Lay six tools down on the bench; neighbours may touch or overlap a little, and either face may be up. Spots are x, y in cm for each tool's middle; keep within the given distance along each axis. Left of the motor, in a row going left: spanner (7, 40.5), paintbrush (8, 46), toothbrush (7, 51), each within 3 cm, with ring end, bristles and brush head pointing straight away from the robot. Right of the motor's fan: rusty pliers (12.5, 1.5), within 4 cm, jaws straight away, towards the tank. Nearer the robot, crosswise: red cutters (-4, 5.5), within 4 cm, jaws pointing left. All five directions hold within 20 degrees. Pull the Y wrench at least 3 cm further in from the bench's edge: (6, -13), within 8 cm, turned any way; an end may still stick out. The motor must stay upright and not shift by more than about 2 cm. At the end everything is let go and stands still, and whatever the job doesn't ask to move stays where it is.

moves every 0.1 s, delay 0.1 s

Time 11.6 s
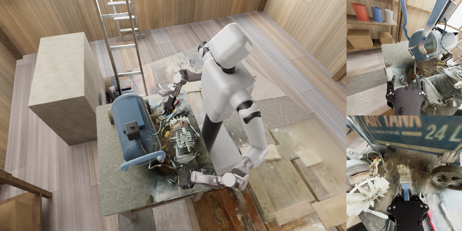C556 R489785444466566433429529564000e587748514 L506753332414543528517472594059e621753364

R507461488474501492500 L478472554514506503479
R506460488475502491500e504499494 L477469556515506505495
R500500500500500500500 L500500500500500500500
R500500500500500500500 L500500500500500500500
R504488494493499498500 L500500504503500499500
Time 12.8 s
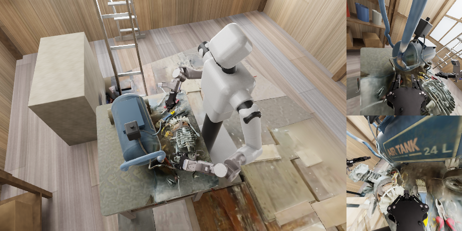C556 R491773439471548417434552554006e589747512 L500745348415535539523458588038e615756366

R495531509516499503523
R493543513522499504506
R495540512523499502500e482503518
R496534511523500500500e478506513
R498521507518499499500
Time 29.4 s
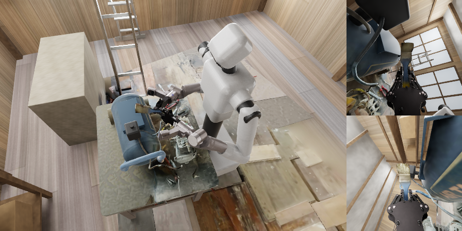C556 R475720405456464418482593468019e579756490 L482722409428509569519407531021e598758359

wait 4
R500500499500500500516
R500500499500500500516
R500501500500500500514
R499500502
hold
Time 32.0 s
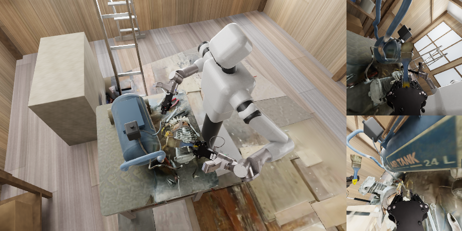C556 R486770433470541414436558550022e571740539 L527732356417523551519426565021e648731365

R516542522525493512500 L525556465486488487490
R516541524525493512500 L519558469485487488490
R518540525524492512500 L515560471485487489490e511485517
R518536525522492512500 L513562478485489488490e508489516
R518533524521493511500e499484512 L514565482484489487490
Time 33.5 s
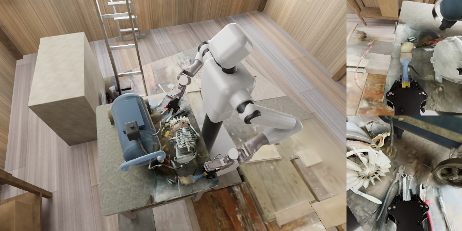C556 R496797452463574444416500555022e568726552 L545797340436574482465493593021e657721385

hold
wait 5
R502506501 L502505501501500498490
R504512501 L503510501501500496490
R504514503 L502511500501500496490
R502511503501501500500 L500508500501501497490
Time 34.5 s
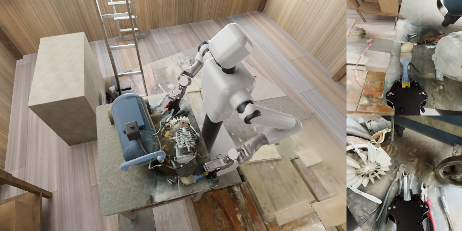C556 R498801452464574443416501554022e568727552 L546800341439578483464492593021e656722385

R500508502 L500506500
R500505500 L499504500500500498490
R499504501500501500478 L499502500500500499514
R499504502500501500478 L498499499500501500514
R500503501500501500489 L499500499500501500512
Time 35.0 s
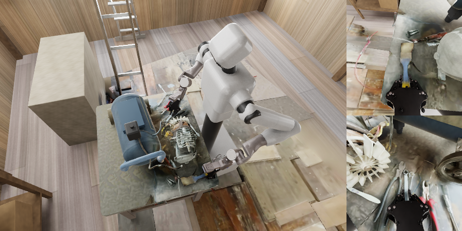C556 R498803453463574444417500555012e568727551 L546802341441579484465492593031e656723383

R500503501501500500489 L501501498
R500503501501500500489 L501501498
R501503502 L501501498
R501503502 L501501498
R501503502
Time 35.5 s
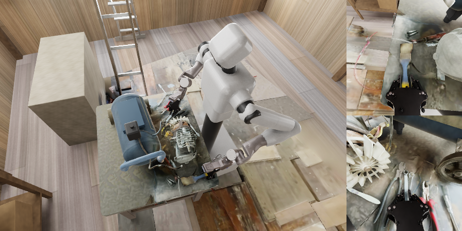C556 R498803453462574444417500555012e568727551 L546802341441579484465492593033e656723383

R501502502
R501502502
R501502502
R501502502
R501502502
R500502502
R500502502
R501502502
R501502502
R500496501 L496493498499499502500
R500490501 L492485496498499504500
R497478495496501499490 L477471492502502509500
R493467488491502499490 L465461490507505514500
R489462481485503496490 L458448488509507515500
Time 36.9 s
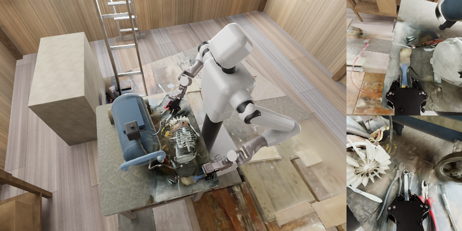C556 R498797452464573442418504557012e570727551 L539793339432573490468484593034e654725380

R487461477481504493490 L458442492511508514500
R483459476478506493490 L458437496511509514500
R483458475477507493490 L459437501511509514500
R484459477476507492490 L459439508511509513500
R484459478476507492490 L458441514511509513500
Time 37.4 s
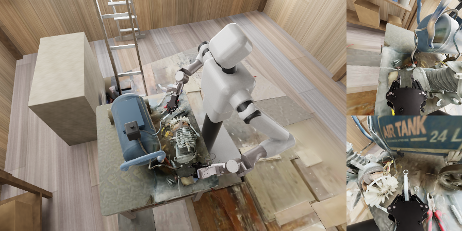C556 R494780441469553421427540556012e574731546 L520766340419556517489456589034e645735367

R484458480476507492490 L458443522510509513500
R486458481476507491490e512521474 L459446527510510512500
R487458483476506491490e512521472 L463451539511511511500e470512473
R486457483476506491490 L466455545511510510500e473507475
R486458484476506491490 L473464554510511508500
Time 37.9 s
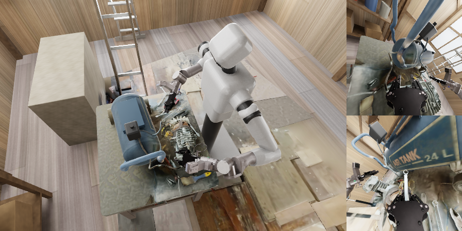C556 R489762431467524409444573539012e579740534 L501741356415534540512438577034e629745356

R487457484476506491490 L477464560510511508500
R487458485476506491490 L481466564511510506500
R487458486476506491490 L483468566512510505500e477504486
R487458486475505490490 L482474568516510501500e477500481
R486458485475505490490 L484485568518509496500
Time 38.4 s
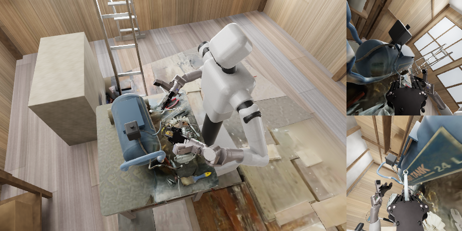C556 R483743424459492409464593508012e582748520 L491727386421516560528423558034e615751352

R485459484476505490490 L482487561519507493500
R485459484477505491490 L481487553520505491500e461513506
R484462482479504492490e490511478 L485489537514503493500e470508504
R485465479481503492490e485511484 L491492526509503495500
R492473475488502495490 L496494513505501498500
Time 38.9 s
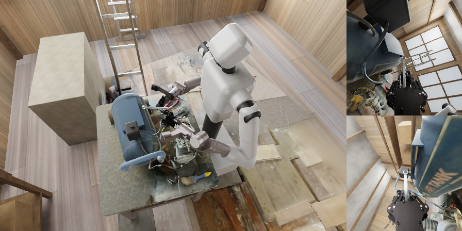C556 R476727415449469420481595475012e582753506 L483723407428509569519407533034e602754352

R496476474492502498490 L499496505
R498482480495501500490e483507499 L500497502
R499487486e479506511 L501497502
R501493492 L501497502500501500466
R500493498 L501497502500501500466
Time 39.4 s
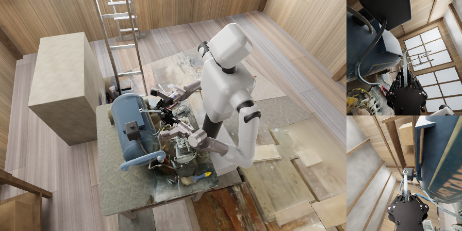C556 R476721406447465423483593469012e576756503 L482722408428509569518407531022e600755352

R498495501 L500497502500500501479
R498496502 L501498502501500500489
R498496502 L501498502501500500489
R498496502 L501499501500501500489
R498497502
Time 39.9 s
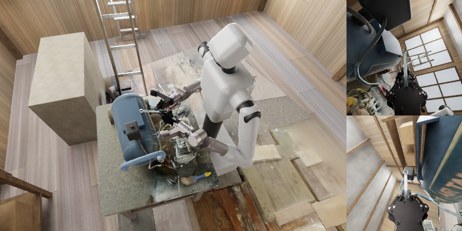C556 R476721406448464423483593468012e575756504 L482722408428509569518407531012e599755352

R499497501
R499498501
R499498501
R499499501
R499499501
R499499501
R499499501
R499499501
R499499501
R499499501
R499499501
R499499501
R499499501501500500517
R499499501501500500517
R499499501500501501514
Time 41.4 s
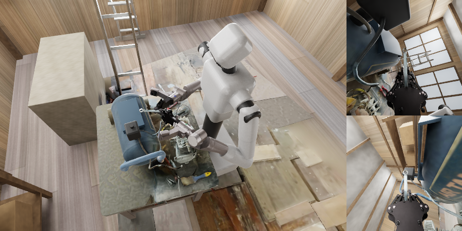C556 R475720406447464423483593469019e575756504 L482722409428508569519407531012e599755352

hold
R501501499
R501501499
hold
R500502508 L503500495499499501490
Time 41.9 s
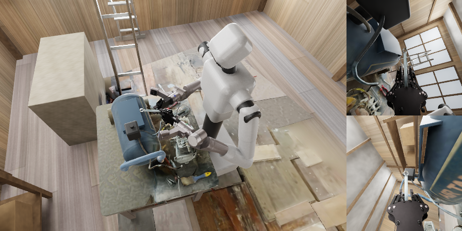C556 R475720406447464423482593469027e575756506 L483722409429509569519407531012e601754352

R499505516500499500500 L507500491499499503490
R502515526504496505500e493493536 L516501484497500504490
R507523530509494510500e488489548 L522502479495500505490
R512532526515491515500 L527502467494499506490
R516533519517489518500 L530503460493499506490
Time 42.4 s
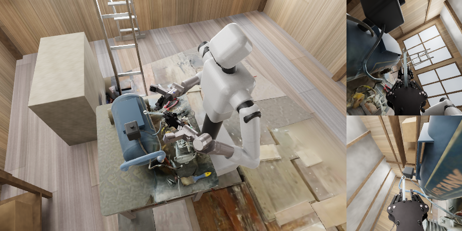C556 R479727417460465415472593475027e571752519 L491721400428506569528411536012e611751351

R516534516517488519500 L531506449492497504490e549472488
R516532514517487519500 L532506443492496502490e550467488
R516531513517487519500 L534511441490494499490
R516528514516487519500 L535512441490492498490
R516529515515487518500 L537515443490491496490e542473514
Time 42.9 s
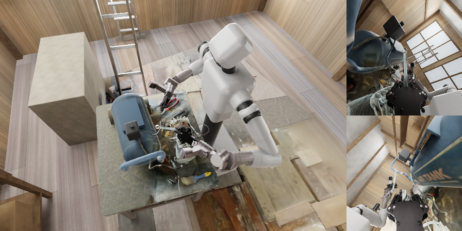C556 R488742424491483402445583491027e559745537 L508724374424513564529420552012e632739351

R515529515515486519500 L538518444489491495490e541468513
R515528515515486519500 L537532452487490491490
R516528516514485519500e478484516 L536540457488489490490
R517528516514484519500e480484513 L528549464489489489490e530469520
R516528516513485519500 L520556467488488489490e526467513
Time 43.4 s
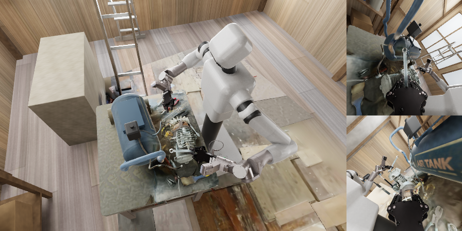C556 R498757431518511402422562492027e547736547 L524739351417535544509431572012e648729360

R517529515513484519500 L517564473488489488490
R519530514513484518500 L515564478489489489490
R520530511511483519500 L513564484488489489490
R524530508510482519500 L513565490487490489490
R525531505510483519500 L513563509486494489490
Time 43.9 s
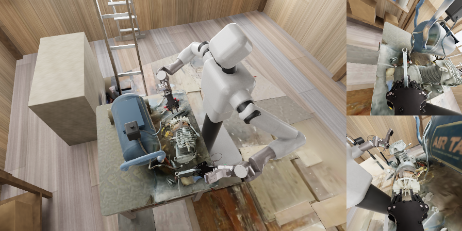C556 R508774438536541416409535478027e539730550 L531772338421559515482454587012e654722367

R526531504509483519500 L513561524486497489490
R527532502508482519500 L512551535488499491490
R527531501508482519500 L513544538489500492490
R525528500507483518500e490501497 L511530532493500494490
R524525499505484516500 L509519525496500496490
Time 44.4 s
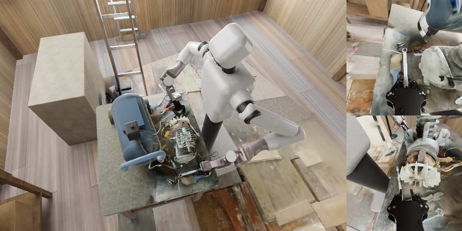C556 R521791440540567437412509453027e535729550 L537796350431573496474480594012e656721373

R517518500504488512500 L504508511498500498490
R513511499502492507500 L502504506
R505504498501497504500
R502500498
hold
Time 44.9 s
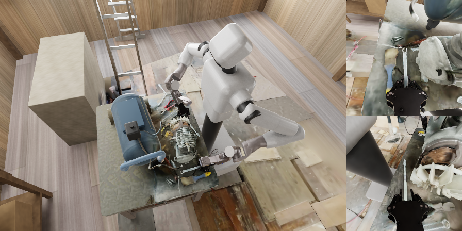C556 R526797440538574445418501443027e533730549 L538798353433574495473482595012e657720374

hold
hold
R502506499 L503504500500500498490
R504512499 L506507501501501496490
R504513499 L506507501501501496490
R504512499 L504506501500501497490
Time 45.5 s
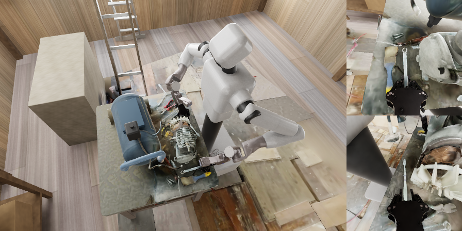C556 R527800439538575445418500443027e533731548 L540800353436576497473482595012e656721374

R502509499 L503505500500500497490
R502507499 L502504501
R501505500500500499472 L500501501500500499514
R500504500500500499472 L500501500500500500514
R500503501500500500484 L500500500500500500512
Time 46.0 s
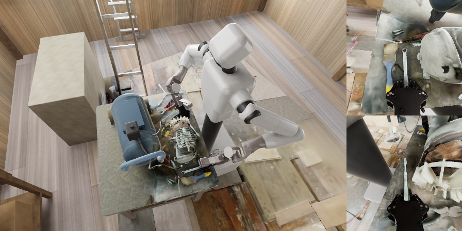C556 R527803439538574445418500443013e534733547 L541802353438578497473482595022e656721374

R500502501500500500487
R500502502500500500487
R500502502501500500487
R500502502
R500502502
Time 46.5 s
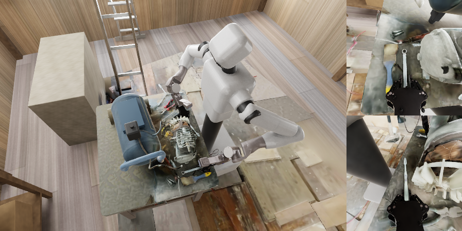C556 R527803438538574444418500443013e534733547 L541802353438578497473482595024e656721374

R500502502
R500502502
R500502502
R500501501
R500501501
R500501501
R500501501
R500501501
R500501501
R499495503 L496493499499500503500
R497489504 L493485498498500507500
R503476507497501495490 L484472489502501512500
R510467508495502491490 L479464480506502514500
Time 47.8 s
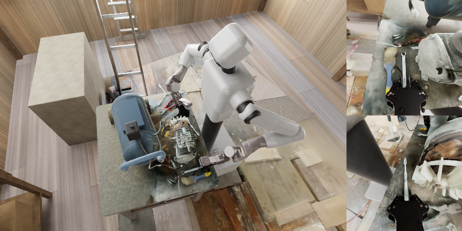C556 R527799440540572444417502444013e534729549 L537796353431572499475478594024e656721373

R511463508493505485490 L473452474508503514500
R511459503491508480490 L471445478510505512500
R504460500490511479490 L468439483510506512513
R499461497490513479490 L468437487509506512513e483521481
R493463493490514479490 L465439493509506511509e478526479
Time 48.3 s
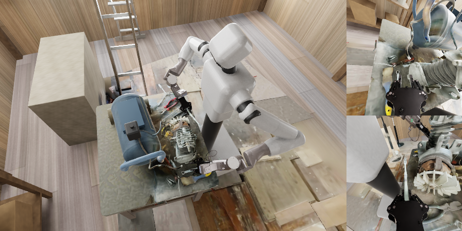C556 R531778441551546427414524455013e536721555 L524770347418554519491454589035e652725364

R490465491490515479490 L462439497510506511500
R486467488489515479490 L461442507510508511500
R484469486489516479490e518510499 L460444513509508511500
R482470484489517480490 L463450527510509510500
R481470484489517480490 L467455538510509510500e471509472
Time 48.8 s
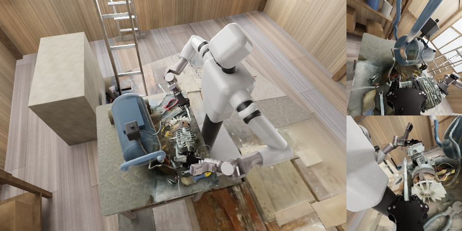C556 R524762435539513409418550472013e542722556 L506743353415534540511437577037e638735352

R479471484488516479490 L473462548510510508500e476503474
R478472484488517479490 L477467554510511506500
R477473484488517480490 L480470559511510505500
R478472484488516480490 L482473561511509504500
R477472485488516479490 L483479564514508500500e465514491
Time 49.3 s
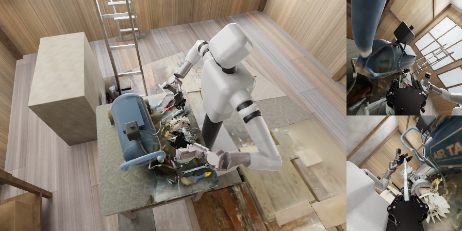C556 R512749427509485402435574482013e553729551 L494728380421517558528425560037e623741344

R477471486487516479490e532521482 L482483565516508497500e460518497
R477471486487515479490e533521478 L479487558517506493500
R475470487486516479490 L476488550518504491500
R475470487486515479490 L481491535513503493500
R475470487486515479490 L487492524508502495500
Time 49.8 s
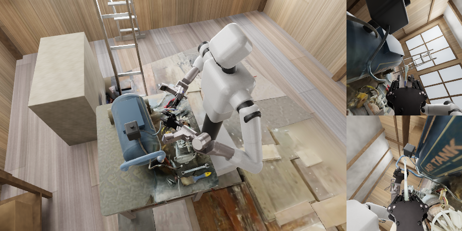C556 R500737420473468409462590479013e567739541 L485723406428509569521408534037e606749344

R476470486487514481490 L492494511504500498500
R479471484488512483490 L496495504
R485474479491509488490 L498497500
R491475476493506492490 L499497499
R496481479495503497490 L499497499
